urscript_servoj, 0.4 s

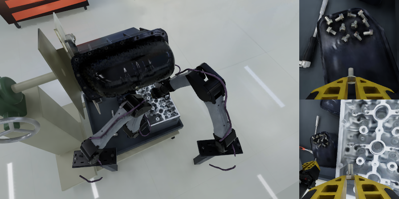R joints 34 129 71 -7 -11 16, 366 -21 425, 23 39 -89, 38 -88 -28, 8. L joints -51 165 49 38 -35 -69, 246 161 232, 56 22 -79, 38 -93 1, 8. Camera -158 40 1353, 47 -2 -88, -8 -100 -2
servoj([0.6002, 2.2564, 1.2350, -0.1159, -0.1894, 0.2850]) # right
rq_move(232) # right
servoj([-0.8836, 2.8733, 0.8585, 0.6712, -0.6137, -1.2009]) # left
rq_move(233) # left

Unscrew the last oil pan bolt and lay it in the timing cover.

servoj([0.6288, 2.3279, 1.2690, -0.0903, -0.1618, 0.3010]) # right
rq_move(255) # right
servoj([-0.8066, 2.9543, 0.9221, 0.7346, -0.5556, -1.0769]) # left
rq_move(255) # left
